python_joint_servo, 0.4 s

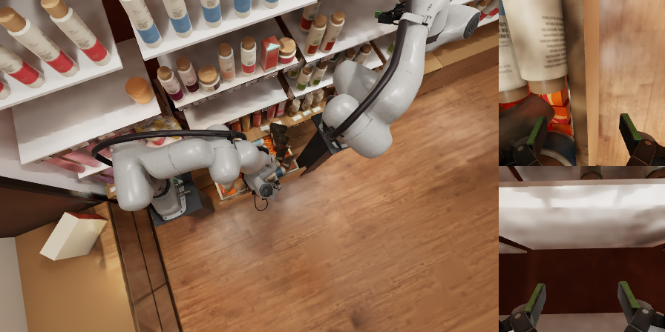R joints -55 -75 -17 -173 41 122 102, 246 -680 393, 85 0 -53, -1 100 -1, 91. L joints -98 74 -5 -100 68 162 -74, -134 13 -306, 20 -1 -98, -98 1 -20, 91. Camera -318 148 1120, 23 -9 -97, -38 -92 -1
right.servo_j([-0.967, -1.312, -0.290, -3.018, 0.714, 2.124, 1.784])
right.gripper.move(0.091)
left.servo_j([-1.707, 1.294, -0.091, -1.742, 1.185, 2.823, -1.287])
left.gripper.move(0.091)

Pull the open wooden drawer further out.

left.servo_j([-1.672, 1.372, -0.125, -1.662, 1.146, 2.814, -1.221])
